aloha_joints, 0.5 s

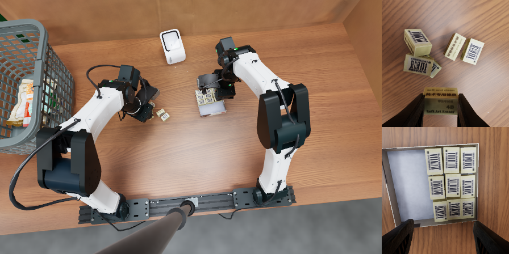R joints 12 119 91 -58 -9 -79, 404 -143 73, 9 17 -98, 100 2 9, 57. L joints -12 104 70 -48 10 20, 337 141 73, 9 -20 -98, -57 -81 12, 31. Camera 20 -10 824, 32 -2 -95, -9 -100 -1
[-0.215, 1.824, 1.218, -0.844, 0.167, 0.350, 0.30, 0.204, 2.073, 1.587, -1.007, -0.161, -1.387, 0.55]

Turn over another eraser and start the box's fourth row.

[-0.163, 1.649, 0.979, -0.536, 0.511, 0.104, 0.23, 0.155, 1.796, 1.191, -0.627, -0.540, -1.242, 0.56]
